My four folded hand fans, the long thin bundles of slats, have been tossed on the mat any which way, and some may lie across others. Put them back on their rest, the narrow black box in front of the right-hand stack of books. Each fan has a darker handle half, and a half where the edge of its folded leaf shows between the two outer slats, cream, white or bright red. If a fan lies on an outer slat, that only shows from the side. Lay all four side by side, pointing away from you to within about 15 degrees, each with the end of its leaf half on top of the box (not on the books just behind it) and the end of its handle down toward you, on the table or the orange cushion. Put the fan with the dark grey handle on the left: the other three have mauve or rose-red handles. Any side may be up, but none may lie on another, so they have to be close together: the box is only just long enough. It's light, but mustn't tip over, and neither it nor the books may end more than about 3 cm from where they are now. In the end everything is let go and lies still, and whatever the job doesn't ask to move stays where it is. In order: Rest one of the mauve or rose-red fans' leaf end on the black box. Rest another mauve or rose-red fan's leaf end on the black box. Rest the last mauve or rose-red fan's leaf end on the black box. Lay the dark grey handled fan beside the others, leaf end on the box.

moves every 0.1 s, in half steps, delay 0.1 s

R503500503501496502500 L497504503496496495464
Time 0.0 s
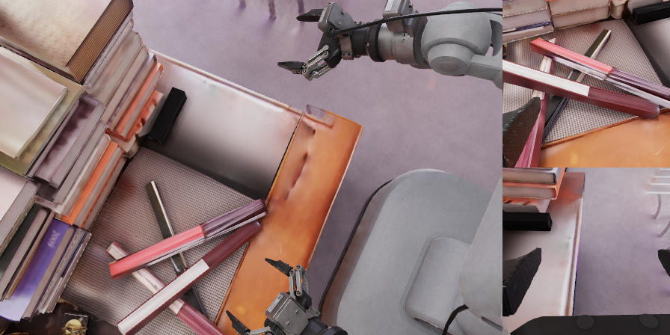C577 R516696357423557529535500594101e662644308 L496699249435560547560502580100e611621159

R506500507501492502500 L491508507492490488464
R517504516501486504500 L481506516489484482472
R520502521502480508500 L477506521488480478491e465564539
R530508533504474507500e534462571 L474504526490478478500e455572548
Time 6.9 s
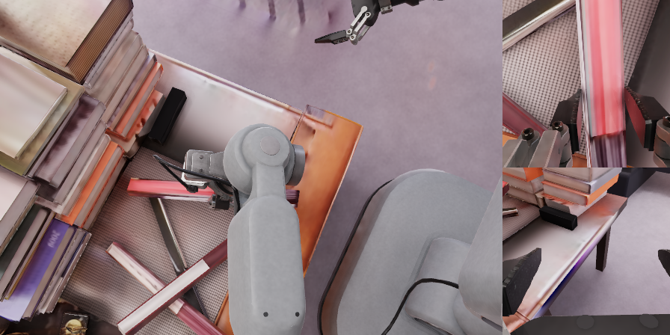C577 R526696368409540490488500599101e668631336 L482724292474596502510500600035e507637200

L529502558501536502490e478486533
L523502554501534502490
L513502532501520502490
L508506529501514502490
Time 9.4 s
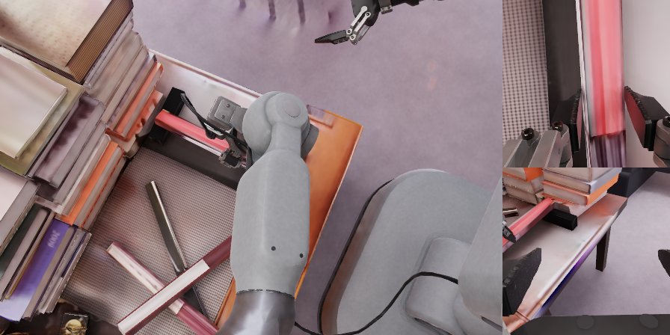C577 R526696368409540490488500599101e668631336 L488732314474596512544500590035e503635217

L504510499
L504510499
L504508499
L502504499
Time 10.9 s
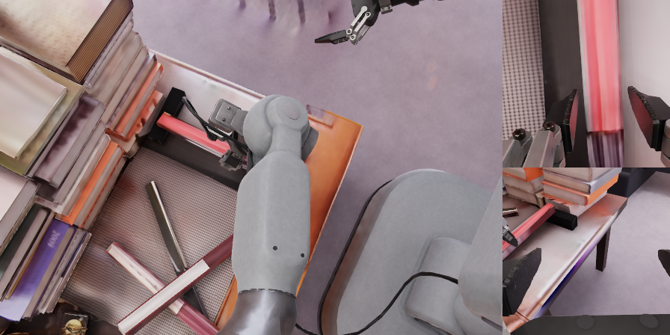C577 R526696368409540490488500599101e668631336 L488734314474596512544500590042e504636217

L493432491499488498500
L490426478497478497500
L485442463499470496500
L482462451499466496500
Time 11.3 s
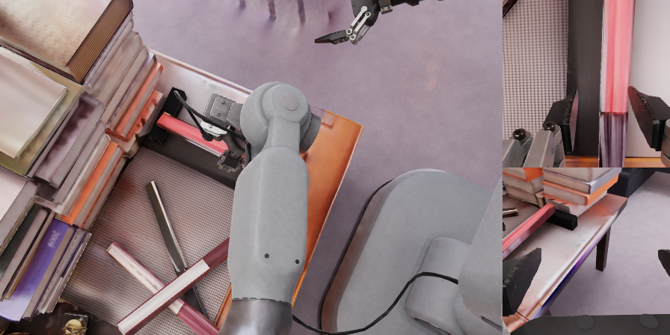C577 R526696368409540490488500599101e668631336 L487722309475597507533502594042e502634214

L483482438496466495500
L485490438496466495500e488486470
L484496436496464495500e483480469
L480496435497466497500
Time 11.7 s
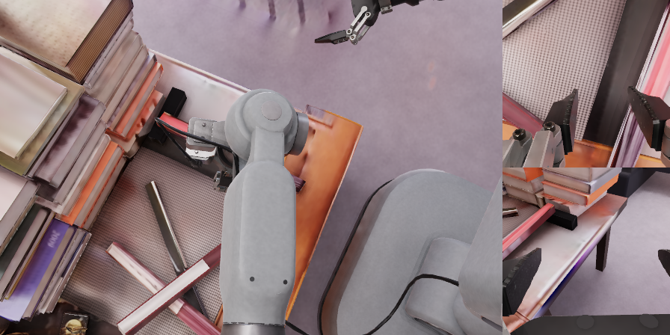C577 R526696368409540490488500599101e668631336 L484718297478597498508504600042e501633208

L482496434496468495500
L482498434496466493500
L482498436498464494500e484474465
L482500436498464494500e479468462
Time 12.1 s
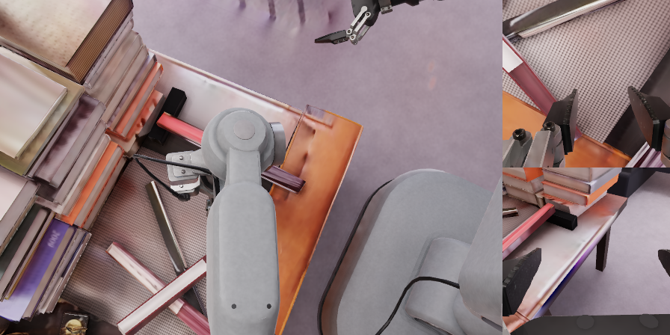C577 R526696368409540490488500599101e668631336 L481718283484598490483507598042e499631201

L476498434497468497500
L480498435498468494500
L481500433500466492500
L482500436500466494500e486468458
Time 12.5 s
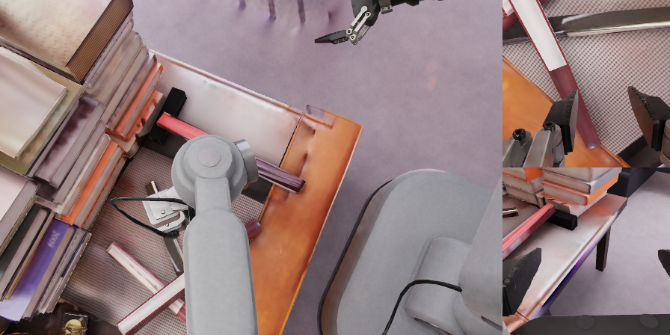C577 R526696368409540490488500599101e668631336 L477718270491599486459509591042e497626193

L487500460499478498500e479462477
L482500466498486501500
L489504468501484496500
L486504464501482496500
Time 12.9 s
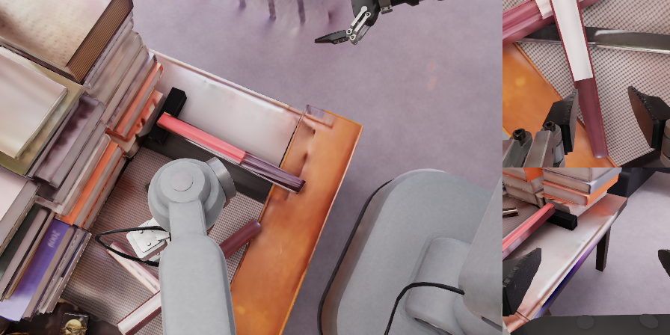C577 R526696368409540490488500599101e668631336 L475718261497599485446511583042e495621188

L488504472499484498500e487472483
L492504479500488500500e482470488
L488504478499494502500
L493504483500494500500
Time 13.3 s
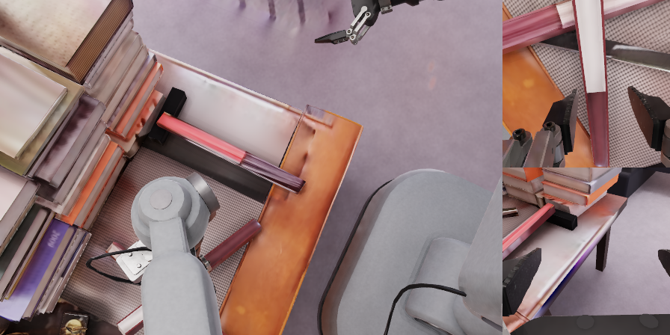C577 R526696368409540490488500599101e668631336 L473719255500599485438512577042e494618184

L496506485
L494506485499494498500
L494504485499494498500e496488493
L495502491e494488493
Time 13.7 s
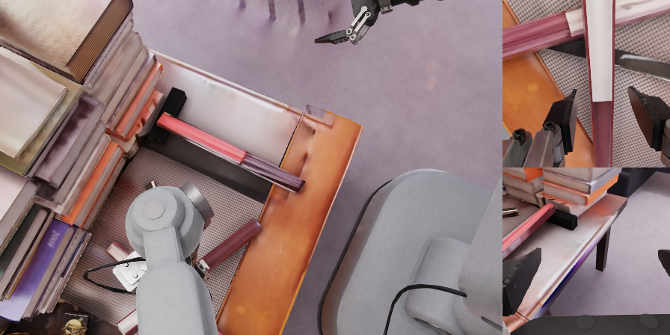C577 R526696368409540490488500599101e668631336 L473720253502599484435513575042e494617183

L494500493
hold
hold
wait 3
L498514499502500499518
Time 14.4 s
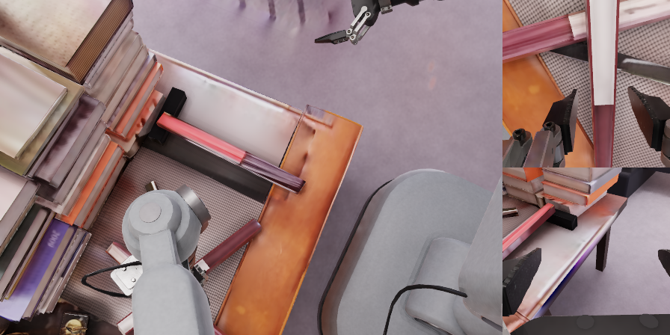C577 R526696368409540490488500599101e668631336 L472720252502599484434513574042e494616182

L495526497502500499518
L500532494500498500513
L504528499
L506524500
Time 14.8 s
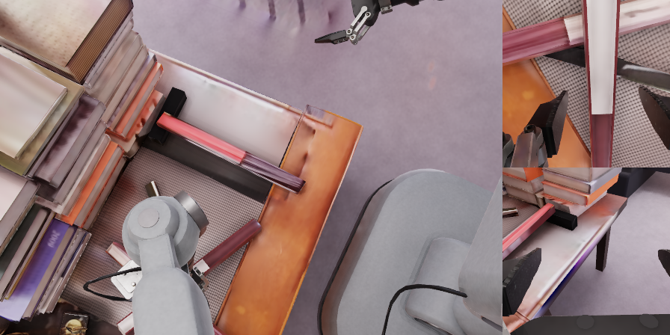C577 R526696368409540490488500599101e668631336 L471725251501599485434512574059e495617182

L504520499
L504514499
L504514499
L504516501
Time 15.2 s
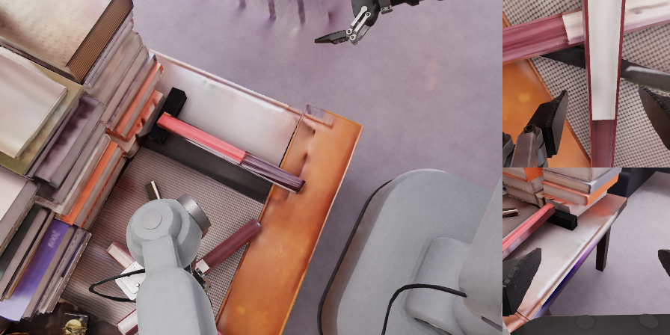C577 R526696368409540490488500599101e668631336 L471728251501599485433512574059e495618183

L504518501
L504514501
L504508499
L502504501
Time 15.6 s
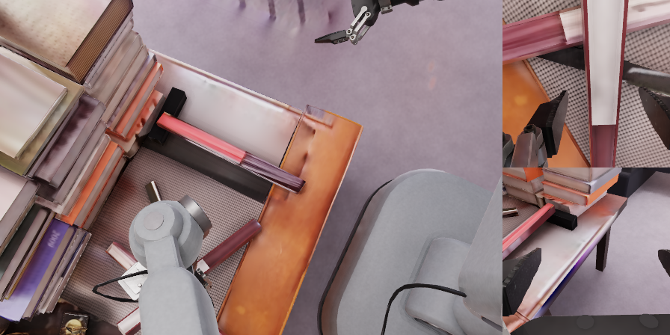C577 R526696368409540490488500599101e668631336 L472730250502599485433512574059e496619183

L502504501
hold
L502502501
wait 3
L500500500500500500460
L500500500500500500460
L500500500500500500460
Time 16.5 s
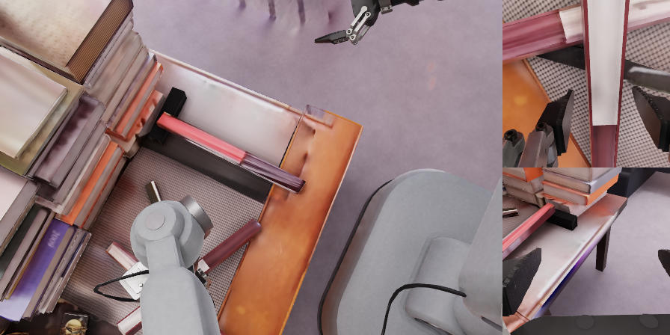C577 R526696368409540490488500599101e668631336 L472731251502599485434512574040e496620183

L500500500500500500470
L500500500500500500474
L500500500500500500474
L500500500500500500473
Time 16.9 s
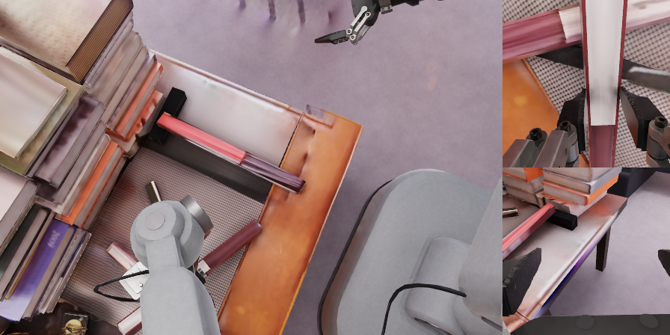C577 R526696368409540490488500599101e668631336 L472731251502599485434512574028e496619183

L501476504
L502454506
L504450528502516501490
L508460545504530501490
L519476555506536498490
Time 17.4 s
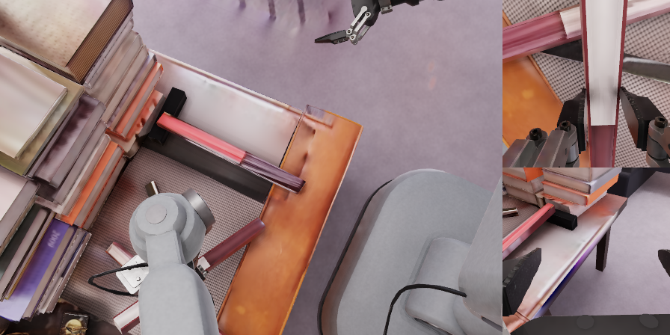C577 R526696368409540490488500599101e668631336 L473724253500599485439512579028e494617183

L520486557506538498490
L518492557506538498490
L519494561506538498490
L520498563506538498490
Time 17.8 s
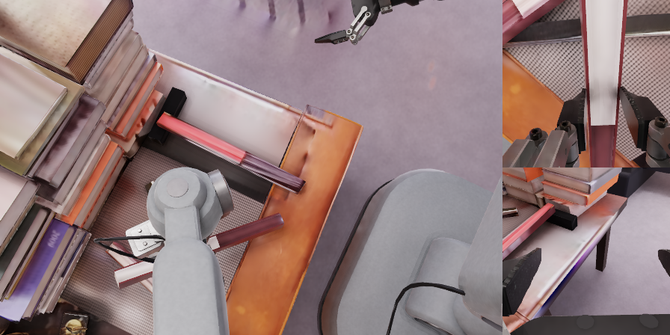C577 R526696368409540490488500599101e668631336 L477722265499599489464509593028e492617189

L520498565506538498490
L518500564506536498490
L518500564506534498490e484490546
L518500564503532497490e485490550
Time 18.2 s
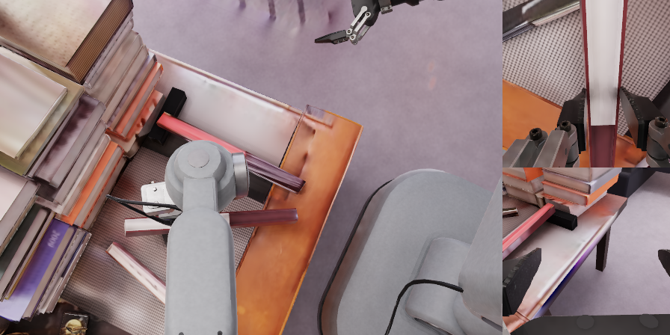C577 R526696368409540490488500599101e668631336 L482722278498600494490506599028e490618197

L518498564503532497490
L516500566504528499490
L516500564504526499490
L518500566503526497490
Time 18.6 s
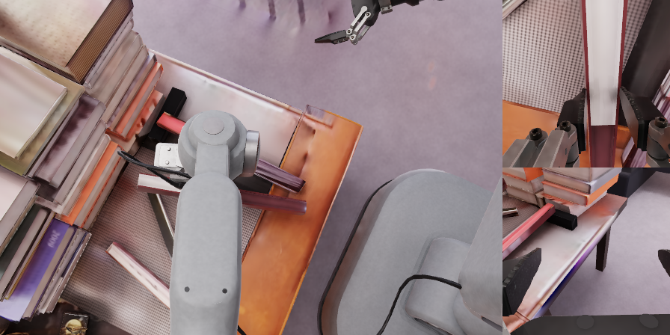C577 R526696368409540490488500599101e668631336 L486722291500600497513503599028e489617207

L516500564501524498490
L516500564502520499490
L516500566502516499490
L516504564502514499490
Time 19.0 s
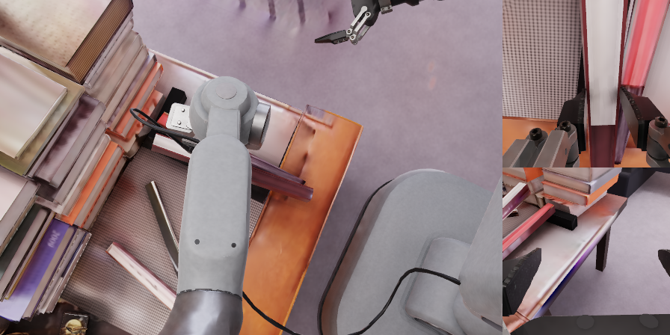C577 R526696368409540490488500599101e668631336 L491723305501600499530501595028e489618219

L513504563502512499490
L504502536500506500490e501492541
L500504531
L496508532498502501490
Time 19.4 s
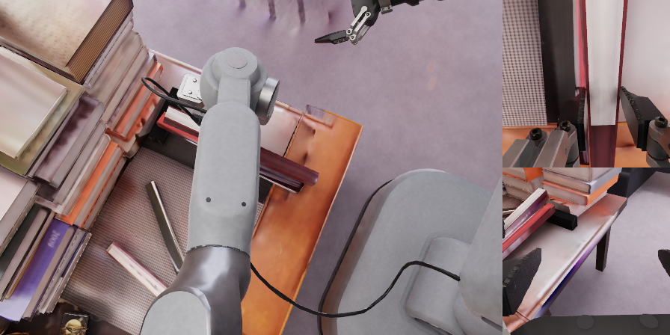C577 R526696368409540490488500599101e668631336 L494724315502600499536500593028e491618229

L504508536
L499506527
L497504513
L496506509
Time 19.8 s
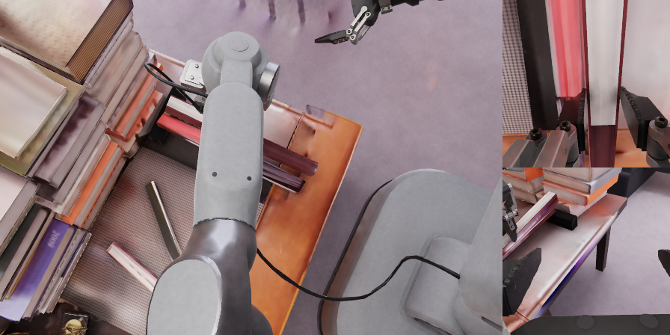C577 R526696368409540490488500599101e668631336 L495725321502600499537501593028e493619236

L495508512
L495508512
L497510511
L496510509
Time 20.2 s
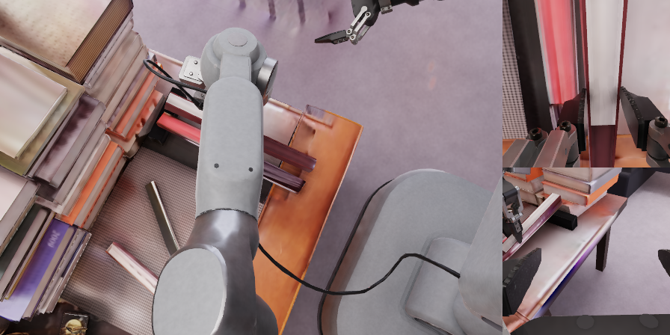C577 R526696368409540490488500599101e668631336 L494727323502600499537500593028e494619238

L497510511
L498506507
hold
hold
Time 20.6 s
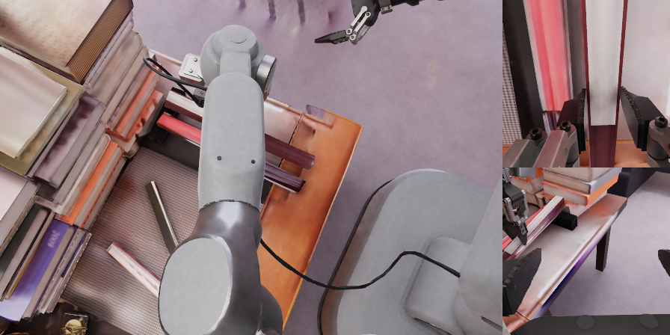C577 R526696368409540490488500599101e668631336 L494728325502600499537501593028e495619240

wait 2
L496510501
L492516502
L494518500500498500490
L494514500
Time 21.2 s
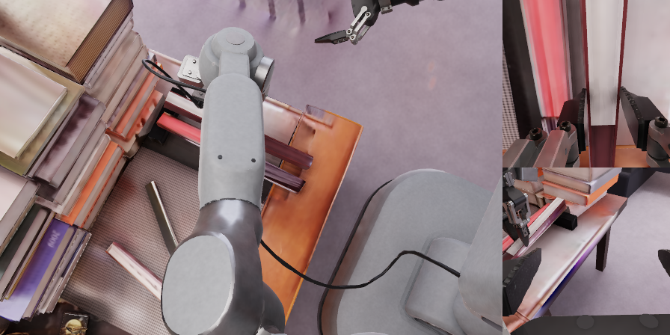C577 R526696368409540490488500599101e668631336 L493730325502600499537500593028e496620241

L497514497
L499514496
L501510496
L499508498
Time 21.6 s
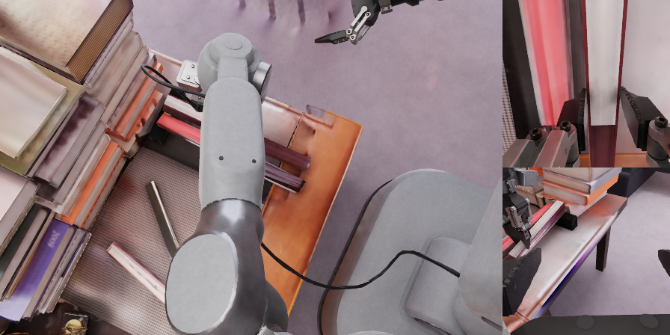C577 R526696368409540490488500599101e668631336 L492733325502600499536500593028e496621241

L499508498
L499506498
hold
hold
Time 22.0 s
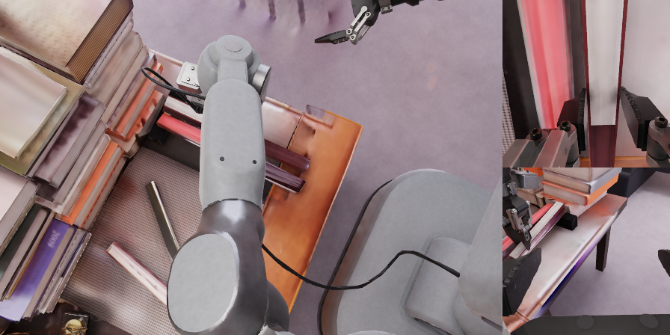C577 R526696368409540490488500599101e668631336 L492734324502600499537500593028e497621241

hold
L501500498500500500514
L501500498500500500508
L499500498500500500506
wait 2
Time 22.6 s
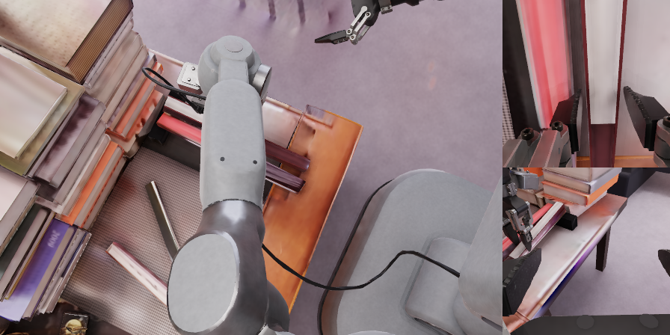C577 R526696368409540490488500599101e668631336 L492734324502600499537500593035e496621241

hold
L500476500
L500452500
L486438481
L478438458504504501500
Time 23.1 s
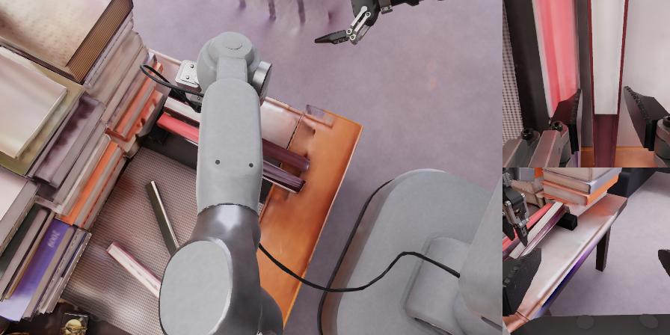C577 R526696368409540490488500599101e668631336 L492729323502600498537501593035e494619238

L469460440504506501500
L476476442506506500500
L476488444504506501500
L475494440504508501500
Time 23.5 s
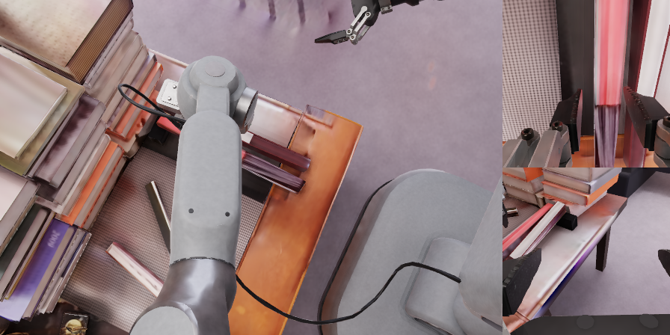C577 R526696368409540490488500599101e668631336 L486722311501600501539498592035e488615224

L475496440504508501500
L474498437502506499500
L475498440504506499500
L473498439504506501500
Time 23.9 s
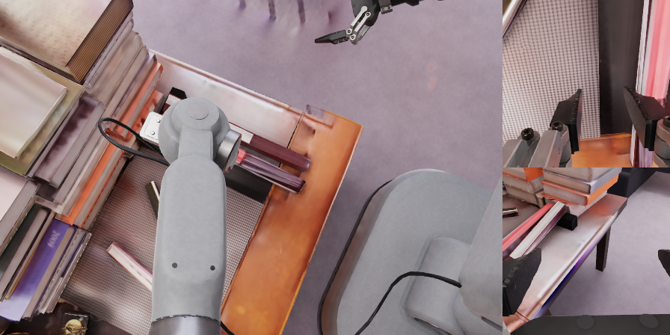C577 R526696368409540490488500599101e668631336 L480722298501600504544496590035e486612210

L474498435502506501500
L477498438502506501500
L475496439504506501500
L475498439504506499500
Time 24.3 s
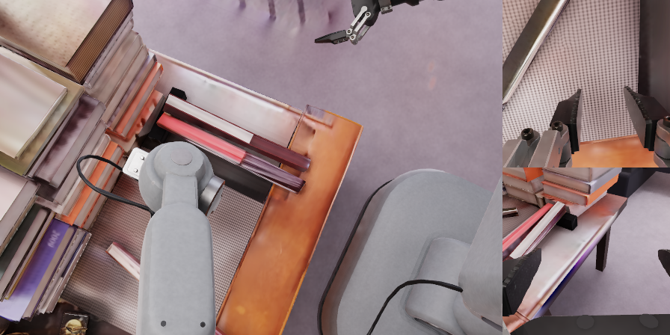C577 R526696368409540490488500599101e668631336 L475722285501600506547494588035e485608197

L472498437502506499500e499464451
L473498439502506501500e497460453
L472498435502506501500
L474498435502506499500
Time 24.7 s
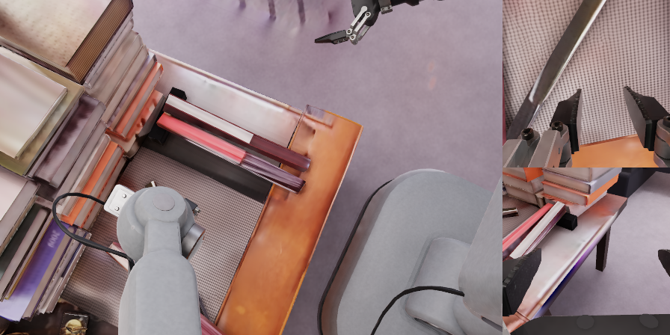C577 R526696368409540490488500599101e668631336 L469722272501600509551492586035e486602186

L472498435504506501500
L472498437504506501500
L474504435502506499500e502460468
L475506440502506499500e498458478
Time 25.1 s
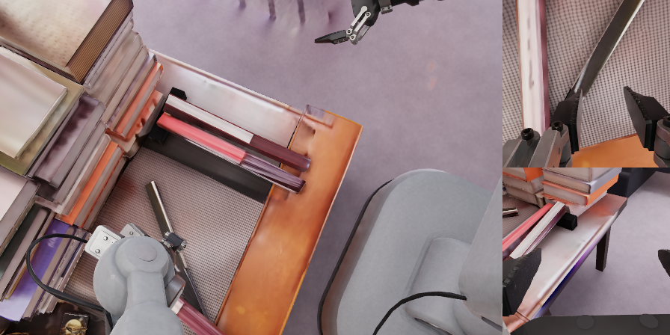C577 R526696368409540490488500599101e668631336 L464722259502599512555489583035e488598177

L476502457
L482504464
L486506471502504501500
L481508462e496474495
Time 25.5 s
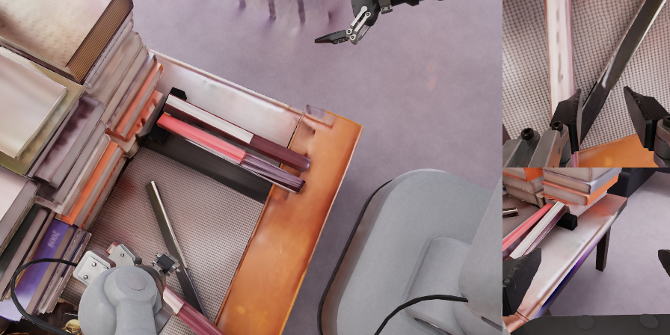C577 R526696368409540490488500599101e668631336 L460723251501599513558489581035e488593174

L489508468e490470503
L487506477500502500500
L490506486
L489508484
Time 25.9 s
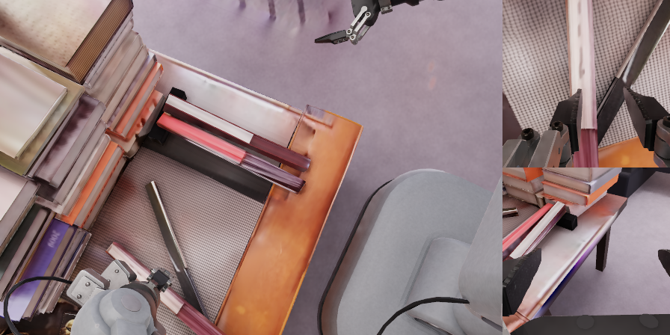C577 R526696368409540490488500599101e668631336 L458724246502599514559488580035e487589173

L492508486e491482511
L494508485e487478514
L492506486
L492504492
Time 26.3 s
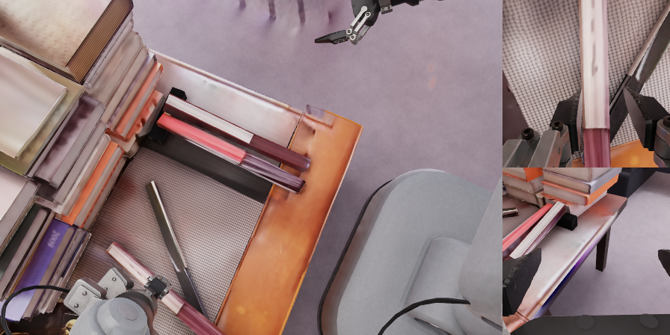C577 R526696368409540490488500599101e668631336 L457726243502599514559488580035e486587174

L495502497
Le494490508
Le494490508
L499498502
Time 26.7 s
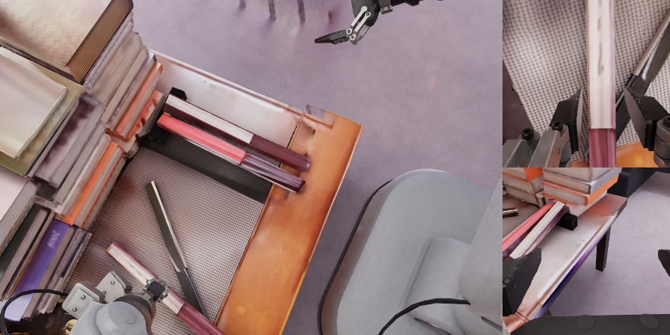C577 R526696368409540490488500599101e668631336 L457727242502599514559488580035e486586174

L499498504
hold
hold
hold
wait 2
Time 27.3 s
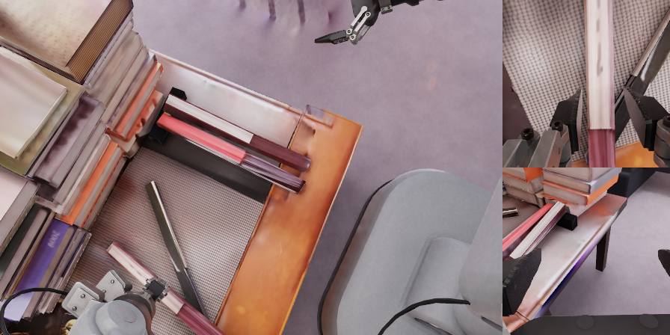C577 R526696368409540490488500599101e668631336 L456726242502599514559488580035e485586175

L498512501502500499518
L496524501502500499518
L499532496498500501513
L501530498e489504526
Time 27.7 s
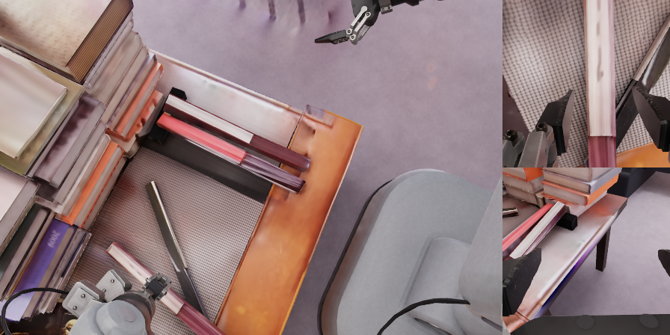C577 R526696368409540490488500599101e668631336 L456729243502599515559487580051e485587177

L504526499e489500526
L501518496
L499512496
L500512500
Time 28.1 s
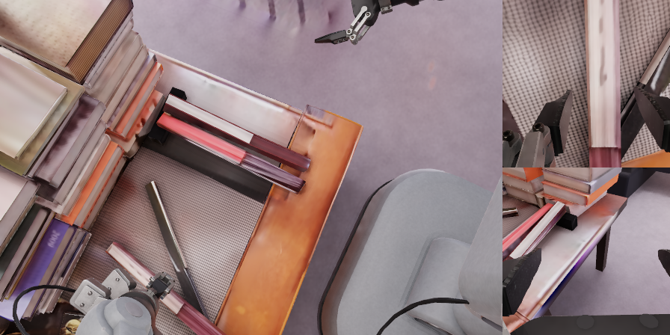C577 R526696368409540490488500599101e668631336 L456733243501599514559488580052e483588181

L502516499e493498519
L502518499e491498521
L499514496
L498506499
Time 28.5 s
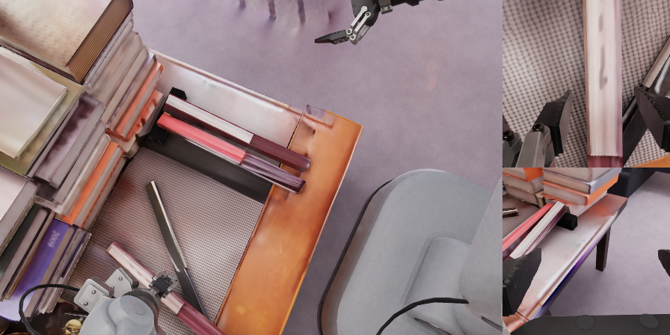C577 R526696368409540490488500599101e668631336 L457736243502599514559488580052e482588184

hold
hold
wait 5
L502500499502500499460
L500500500502500499460
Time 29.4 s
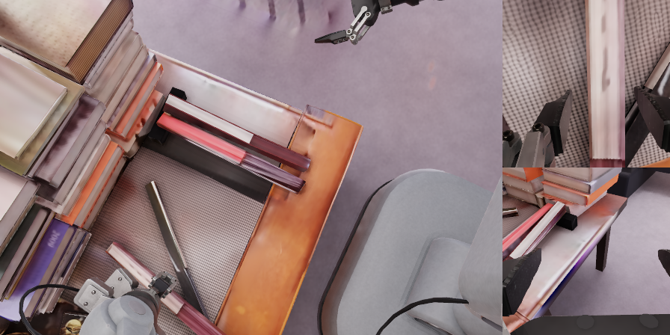C577 R526696368409540490488500599101e668631336 L457737243502599514559488580047e482588184

L498500494500500500460
L499500496498500501474
L499500496500500500474
L502500499500500500474
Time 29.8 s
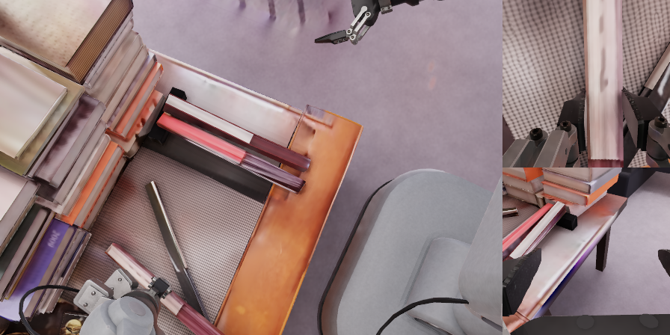C577 R526696368409540490488500599101e668631336 L456737243502599514559488580027e482588184

L502476499
L500452500
L503424520501496504490
L510410537502494506490
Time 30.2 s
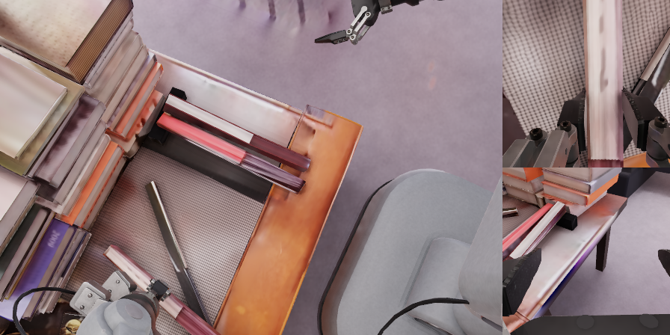C577 R526696368409540490488500599101e668631336 L457731242501599513558489581027e482585181

L523430562505496505490
L526454572505496505490
L532478572503496503490
L529486575501496504490
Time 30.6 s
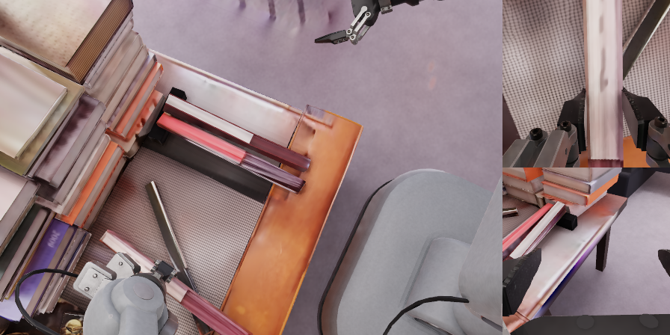C577 R526696368409540490488500599101e668631336 L461720251497599514554490583027e483580179

L529494573502496506490
L532498570502496506490
L533500568
L532498570503496503490
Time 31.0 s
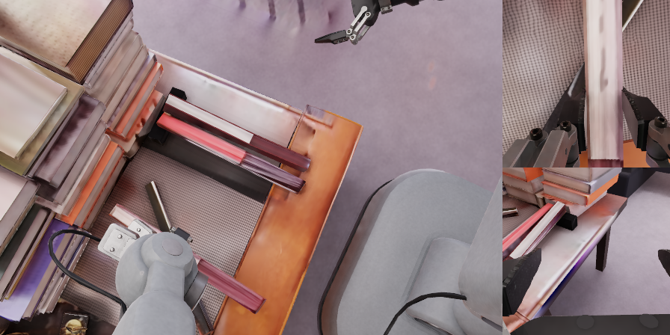C577 R526696368409540490488500599101e668631336 L466719264493599513551492585027e480582187

L527498569502494506490
L533500568501496504490
L532498570503496503490e497534540
L529498567501496504490e501536539
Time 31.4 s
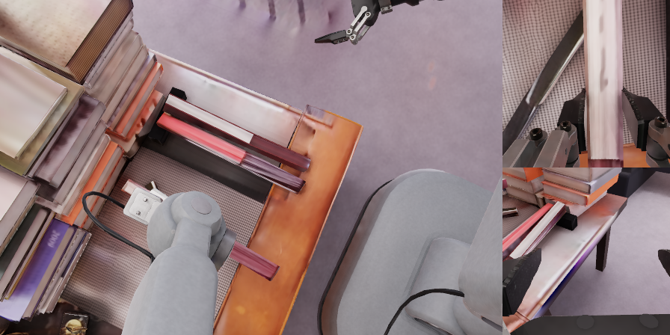C577 R526696368409540490488500599101e668631336 L471719277488598513548494587027e478587196

L532500570501496504490
L530498573501494504490
L529498567501494504490
L527500567501494504490
